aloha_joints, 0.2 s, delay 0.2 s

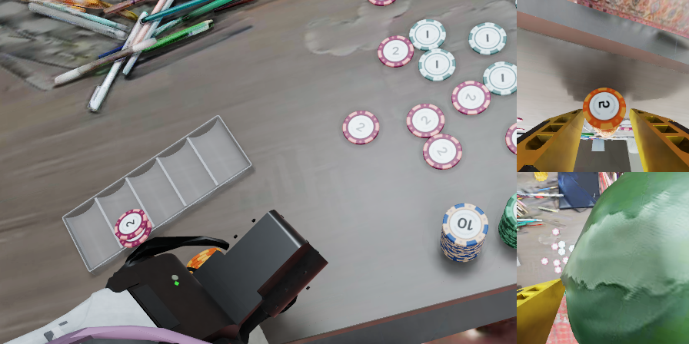R joints -14 77 98 -82 -5 -11, 279 -364 314, 47 -2 -88, -3 -100 1, 94. L joints -60 87 40 -38 -24 103, 177 142 27, 39 14 -91, -31 95 2, 58. Camera 8 -9 688, 39 12 -91, -20 -96 -21
[-1.044, 1.514, 0.692, -0.669, -0.423, 1.805, 0.61, -0.239, 1.352, 1.709, -1.438, -0.089, -0.195, 1.00]

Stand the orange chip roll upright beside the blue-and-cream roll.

[-1.044, 1.516, 0.691, -0.658, -0.423, 1.805, 0.31, -0.239, 1.352, 1.709, -1.438, -0.089, -0.195, 1.00]
